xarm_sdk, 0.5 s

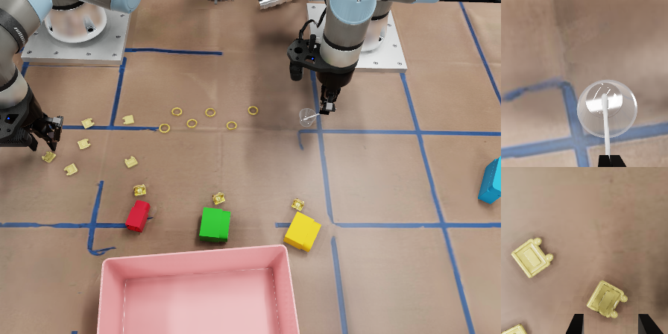R 382 -374 35, -1 0 -100, 1 -100 0, 36. L 293 244 58, 1 5 -100, -98 18 -1, 2. Camera 866 16 804, -49 6 -87, 2 100 6
right.set_servo_cartesian([382.1, -373.5, 34.9, -179.8, 0.3, 0.5])
right.set_gripper_position(345)
left.set_servo_cartesian([292.9, 243.8, 57.8, -179.7, 3.1, -100.1])
left.set_gripper_position(17)

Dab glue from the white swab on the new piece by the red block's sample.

right.set_servo_cartesian([381.9, -373.4, 34.7, -179.8, 0.3, 0.5])
right.set_gripper_position(348)
left.set_servo_cartesian([292.4, 243.6, 52.6, -179.8, 3.1, -100.1])
left.set_gripper_position(345)
